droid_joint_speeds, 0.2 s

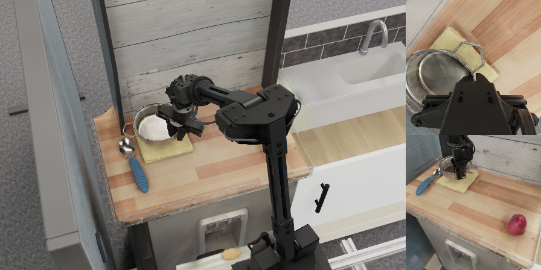R joints 13 18 18 6 44 51, 335 87 46, 10 9 -99, -67 -73 -14, 6. Camera -283 225 897, 56 -18 -81, -30 -96 0

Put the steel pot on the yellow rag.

[0.00, 0.09, 0.00, 0.01, -0.09, -0.01, 1.00]
